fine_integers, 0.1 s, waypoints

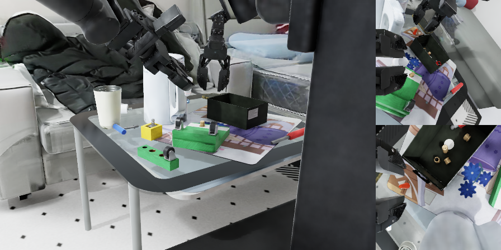R 491 -169 90, 9 2 -100, 61 79 7, 41. L 289 64 181, 13 -80 -59, -84 22 -49, 15. Camera -527 573 387, 80 -50 -33, -53 -85 0
49121,-16912,8957,9985,28962,719,4061,28873,6359,18148,13087,-21665,12010,1484

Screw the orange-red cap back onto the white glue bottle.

50632,-17820,7910,10681,29021,520,4162,28891,6288,18206,13146,-21605,11856,0
